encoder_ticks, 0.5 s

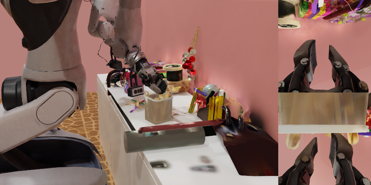R joints 8 -106 -66 -90 -8 -13 78, 393 -183 121, 40 -70 -59, 87 49 0, 20. L joints -20 -101 71 -122 43 -1 -71, 381 241 187, 71 42 -57, -50 86 1, 21. Camera 49 -1295 466, 22 93 -29, 97 -23 0
2136,840,1298,1021,1957,1900,2938,20,1815,902,2861,657,2542,2041,1235,21

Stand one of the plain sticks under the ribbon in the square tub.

2269,926,1377,911,1967,1849,2858,21,1815,902,2861,657,2542,2041,1235,21
